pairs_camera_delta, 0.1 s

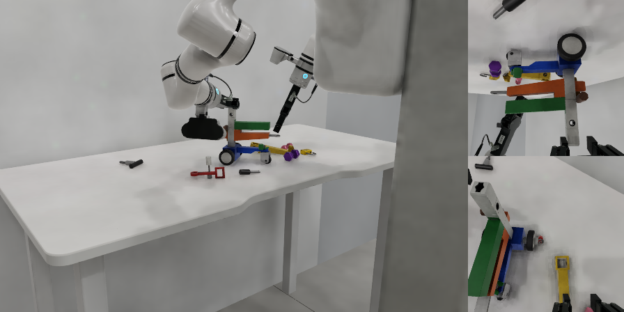R 134 -89 1263, -38 86 35, 22 -28 93, 32. L -16 -136 1121, 29 2 96, -95 -8 29, 31. Camera 318, 0 -97 -26

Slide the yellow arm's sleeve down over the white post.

R: position x=-8 y=+8 z=-2 rotation rx=-1.4 ry=+0.4 rz=-3.5 | L: position x=+0 y=+0 z=+0 grip=+1
